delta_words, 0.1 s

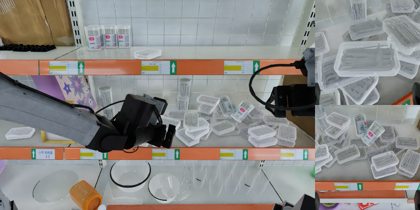R 324 211 413, -1 55 84, 100 0 1, 98. L 7 349 517, 42 40 81, 88 3 -47, 97. Camera 438, 0 46 89, 100 0 0

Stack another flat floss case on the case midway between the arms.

R right 0 L right 1 up 1 away 3 tipaway 0 open 1
